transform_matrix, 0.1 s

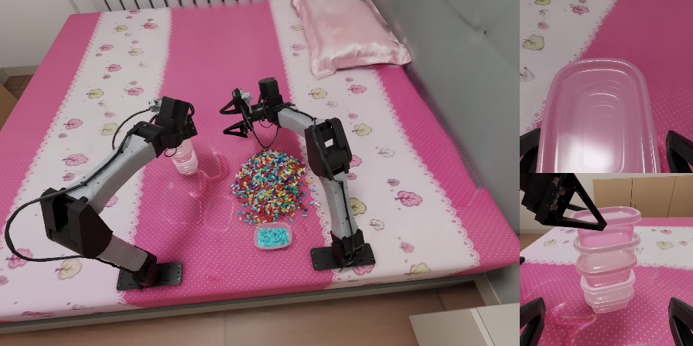R 447 36 277, -12 98 -12, 99 12 -3, 97. L 402 210 305, 75 26 -61, 33 -95 -1, 97. Camera -183 -38 919, 53 -3 -85, -9 -100 -2
right matrix: 0.012 0.992 -0.124 0.447 0.124 0.121 0.985 0.036 0.992 -0.027 -0.121 0.277; gripper: 0.097
left matrix: 0.579 0.326 0.747 0.402 0.192 -0.945 0.264 0.210 0.792 -0.009 -0.610 0.305; gripper: 0.097

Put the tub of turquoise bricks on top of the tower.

right matrix: -0.003 0.992 -0.126 0.447 0.123 0.125 0.984 0.040 0.992 -0.012 -0.122 0.291; gripper: 0.098
left matrix: 0.571 0.299 0.765 0.375 0.173 -0.954 0.244 0.203 0.802 -0.007 -0.597 0.327; gripper: 0.098
